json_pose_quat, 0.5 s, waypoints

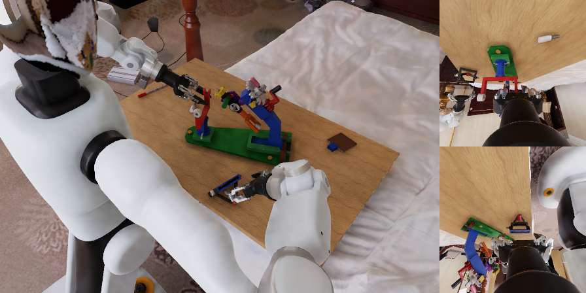R 326 -193 198, 12 73 -67, -99 16 -1, 100. L 514 125 235, 45 -76 -47, 86 50 2, 43. Camera -198 -616 1003, 52 49 -70, 69 -72 0
{"right": {"position": [0.326, -0.193, 0.198], "rotation": [0.312, -0.593, 0.695, 0.261], "gripper": 0.100}, "left": {"position": [0.514, 0.125, 0.235], "rotation": [0.451, 0.430, 0.740, -0.252], "gripper": 0.043}}

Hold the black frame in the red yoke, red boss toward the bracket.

{"right": {"position": [0.329, -0.144, 0.157], "rotation": [0.305, -0.598, 0.694, 0.261], "gripper": 0.101}, "left": {"gripper": 0.044}}
